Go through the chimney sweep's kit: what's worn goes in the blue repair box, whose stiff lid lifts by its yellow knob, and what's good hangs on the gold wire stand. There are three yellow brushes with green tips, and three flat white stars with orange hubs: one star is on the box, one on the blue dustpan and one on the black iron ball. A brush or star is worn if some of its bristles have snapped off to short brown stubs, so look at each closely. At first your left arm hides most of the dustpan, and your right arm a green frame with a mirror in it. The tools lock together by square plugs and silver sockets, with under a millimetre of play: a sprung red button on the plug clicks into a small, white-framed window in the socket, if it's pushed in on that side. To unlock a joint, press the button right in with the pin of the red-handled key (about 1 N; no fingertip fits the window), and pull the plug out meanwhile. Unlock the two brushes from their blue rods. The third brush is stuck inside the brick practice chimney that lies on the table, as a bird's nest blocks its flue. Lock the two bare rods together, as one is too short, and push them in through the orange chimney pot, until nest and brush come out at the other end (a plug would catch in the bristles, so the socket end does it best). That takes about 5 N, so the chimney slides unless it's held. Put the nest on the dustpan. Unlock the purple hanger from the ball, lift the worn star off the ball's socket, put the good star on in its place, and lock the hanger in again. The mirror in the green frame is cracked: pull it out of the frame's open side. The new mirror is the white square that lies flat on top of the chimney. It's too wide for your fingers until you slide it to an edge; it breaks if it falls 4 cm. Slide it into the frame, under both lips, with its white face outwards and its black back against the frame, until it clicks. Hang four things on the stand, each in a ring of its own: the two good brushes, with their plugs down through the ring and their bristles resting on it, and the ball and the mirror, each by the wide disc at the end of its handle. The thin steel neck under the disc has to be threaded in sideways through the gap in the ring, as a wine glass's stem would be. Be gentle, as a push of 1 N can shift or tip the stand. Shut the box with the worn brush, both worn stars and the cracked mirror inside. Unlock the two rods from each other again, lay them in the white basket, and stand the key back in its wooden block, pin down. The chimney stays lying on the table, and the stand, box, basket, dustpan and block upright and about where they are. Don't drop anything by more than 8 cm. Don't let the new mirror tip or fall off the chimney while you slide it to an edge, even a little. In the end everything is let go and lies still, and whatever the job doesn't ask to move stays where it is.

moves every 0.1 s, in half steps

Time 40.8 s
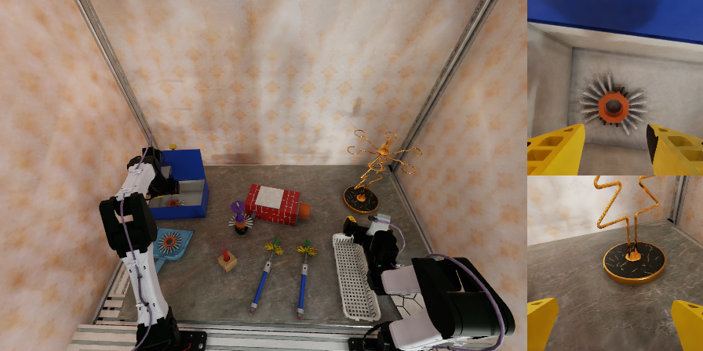C547 R585680364515524596597514481093 L394685401495595530598499519051

L541410451499524512500
L552438439495538516500
L556448434495548521500
L552448439500552524500
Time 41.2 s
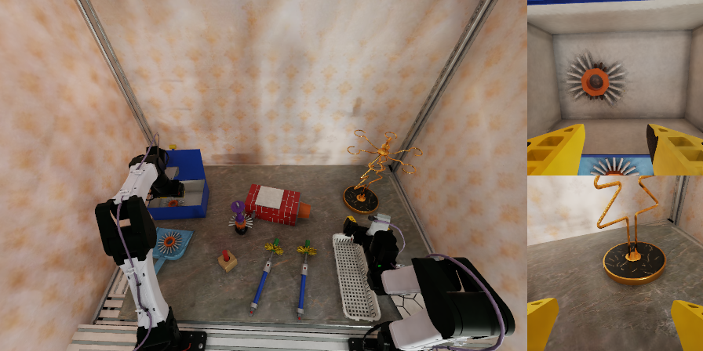C547 R585680364515524596597514481093 L403680392497596527600503501051

L544444446503554527500
L540442452506554529500
L538442458509554531500
L538444458509554531500
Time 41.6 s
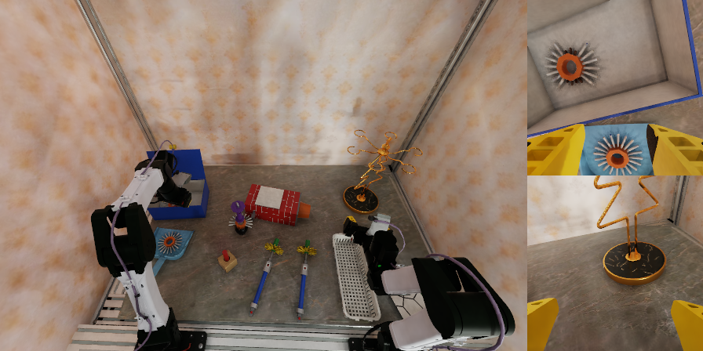C547 R585680364515524596597514481093 L412678383496597525596511474051

L537446460509554531500
L535448462510554530500
L535450459510554530500
L536450457510554530500
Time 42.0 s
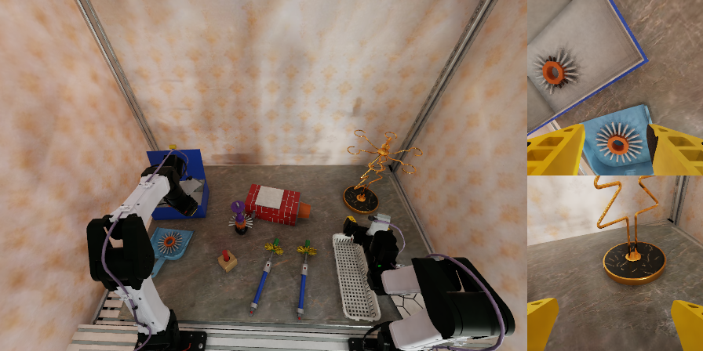C547 R585680364515524596597514481093 L420676376494596527584519449051

L536450457510554530500
L537450460510554530500
L535454459509552529500
L535458459509552529500
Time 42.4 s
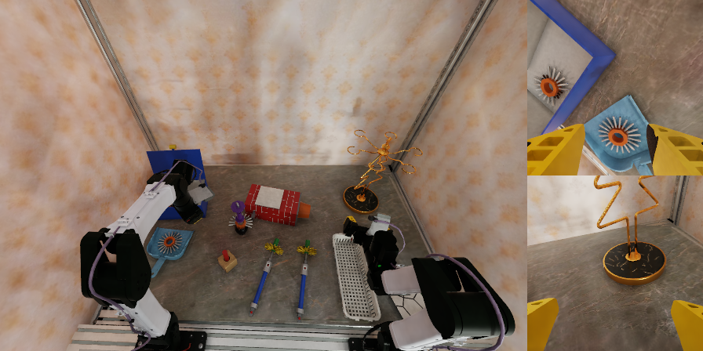C547 R585680364515524596597514481093 L428673369492595529564527428051

L535460456509552529500
L536466454509552529500
L535470456509552529500
L535474456509552529500
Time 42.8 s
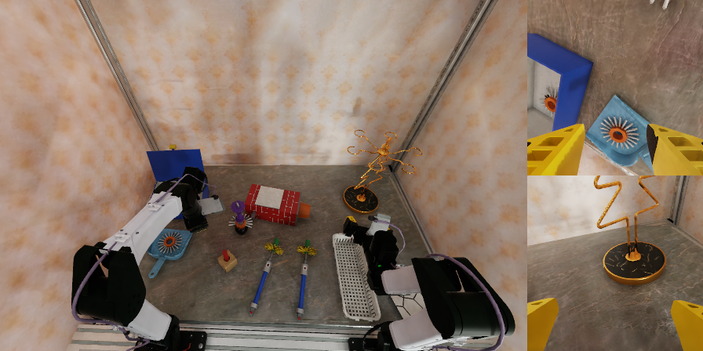C547 R585680364515524596597514481093 L437672361491595531538532413051

L533476458509552529500
L533478458509552529495
L533478458510550527495
L533478458510550527500
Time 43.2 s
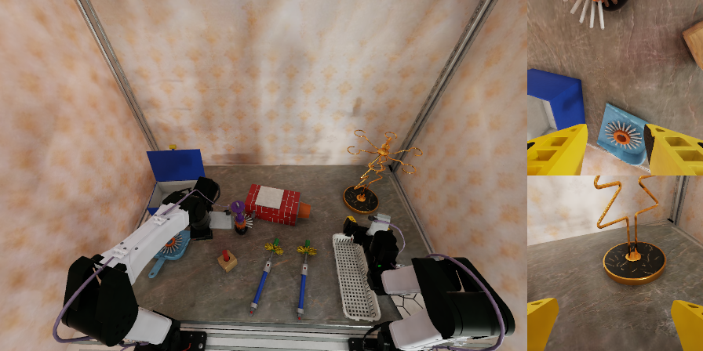C547 R585680364515524596597514481093 L445673353491594533509533406046

L532478459508550526500
L534478460508550526500
L532480459508550526500
L531482454508550526500
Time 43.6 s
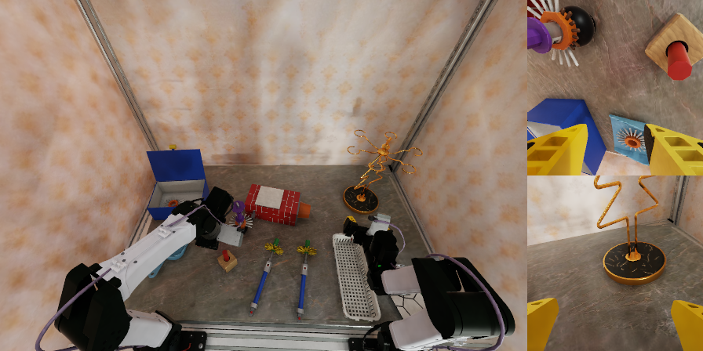C547 R585680364515524596597514481093 L453674347491593535479533408046

L530484452508550526500
L529484454508548526500
L527484456507548528500
L523484458507544525500
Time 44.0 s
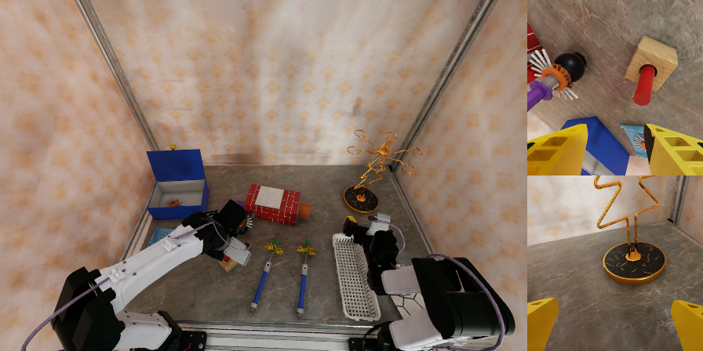C547 R585680364515524596597514481093 L462674339493592538452531418046

L515484462507540525500
L508484466506534522500
L494482478507520518500
L482492487503510517500
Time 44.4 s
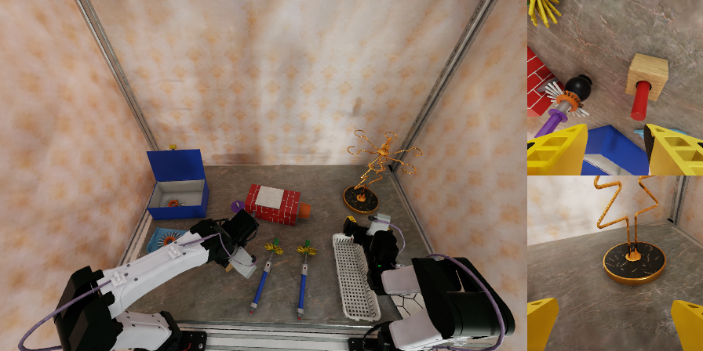C547 R585680364515524596597514481093 L468675336495591540437528427046

L473498493500504517500
L473504493499504519500
L474510491497502520500
L474516491495502521500
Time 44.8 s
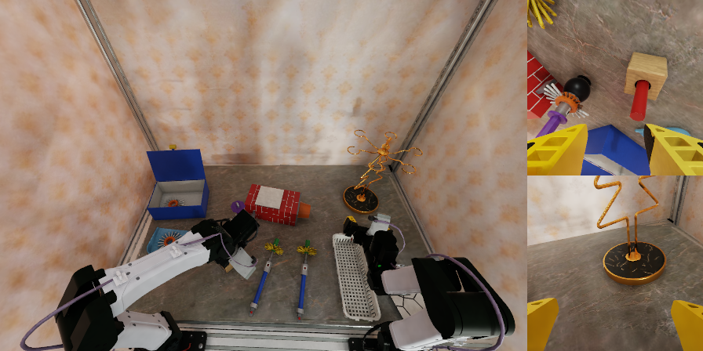C547 R585680364515524596597514481093 L467676336493592540435526428046

L474518491493502522500
L474516491495502521500
L474508491496502519500
L476500492498502516500
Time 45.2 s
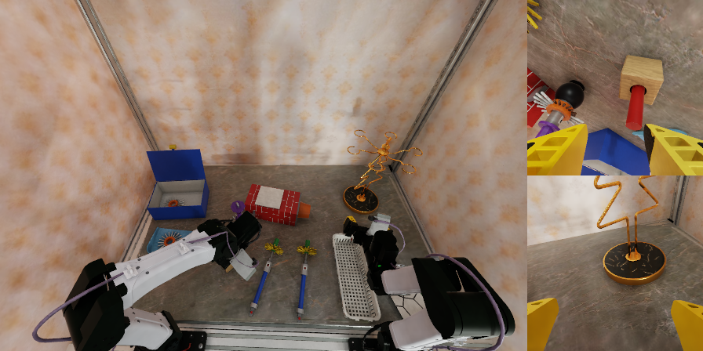C547 R585680364515524596597514481093 L467679335490592537434521428046

L476496492499502514500
L476496492499502514500
L476496492499500514500
L476496492501500513500
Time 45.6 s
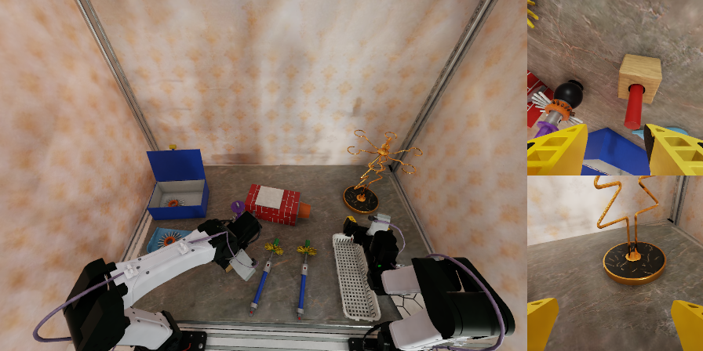C547 R585680364515524596597514481093 L466679335488592537433520428046

L480496493502500511500
L486496495501500508500
L492496497
L497496498
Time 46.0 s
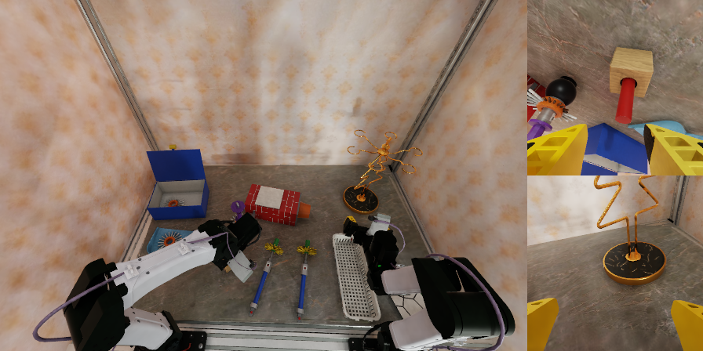C547 R585680364515524596597514481093 L464679335484592537432517428046

hold
hold
L502496501
L502498501
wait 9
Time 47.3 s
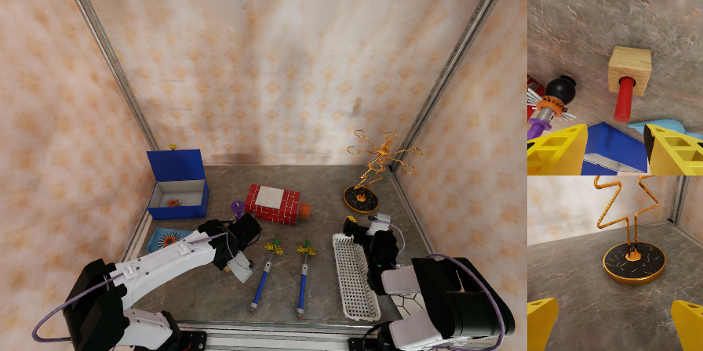C547 R585680364515524596597514481093 L464678334483591537432517428046

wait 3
L495518506495498504500
L489534509489496509500
L486544512486494512500
L486550512485494514500
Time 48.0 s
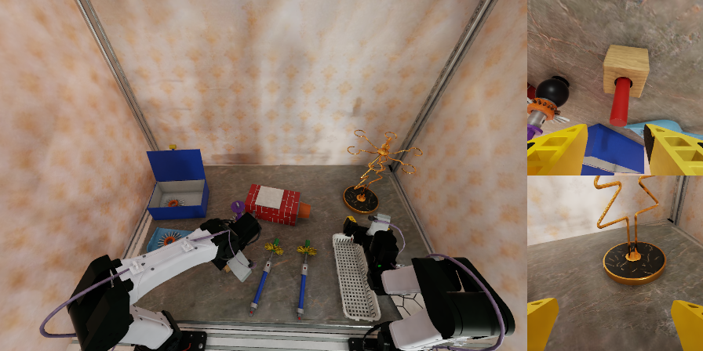C547 R585680364515524596597514481093 L462681335480592534434512426046

L490546510486496512500
L494538508489498509500
L494534508489498509500
L494532508490498507500
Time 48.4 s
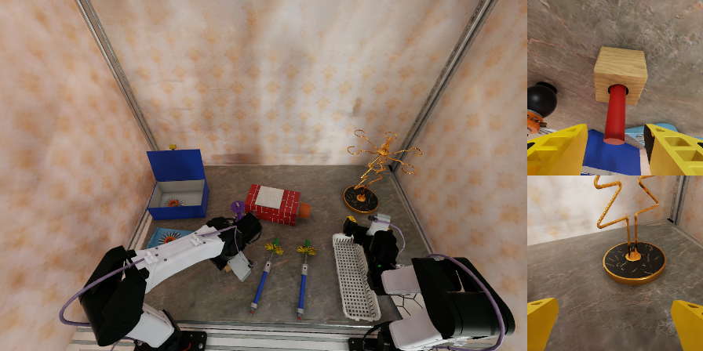C547 R585680364515524596597514481093 L461685336475592529435506424046

L496532509490498507500
L496530509490498507500
L497528508490500507500
L500522507491500506500
